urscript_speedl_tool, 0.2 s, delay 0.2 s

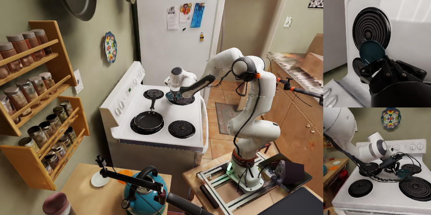R 102 772 1220, 1 90 44, 6 44 -90, 7. Camera 847, 0 58 82, 100 0 0

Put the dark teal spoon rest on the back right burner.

speedl(in_tool([-0.037, -0.109, 0.057, -0.02, -0.18, -0.42]), a=5)
rq_move(255)
